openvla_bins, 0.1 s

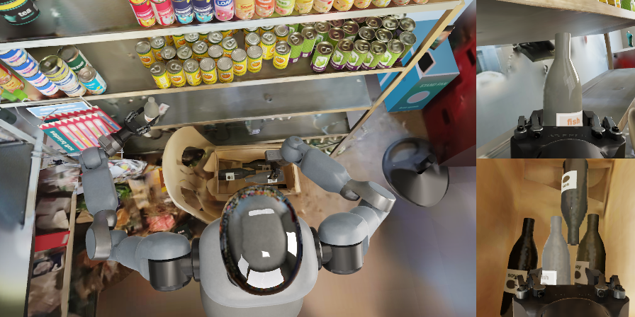R 142 63 1469, -25 34 91, -14 -94 31, 67. L -351 -193 1257, 69 -66 30, 70 72 -1, 57. Camera 951, -2 -31 -95

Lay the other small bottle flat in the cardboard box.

128 126 124 128 126 128 165 129 130 126 128 125 133 40
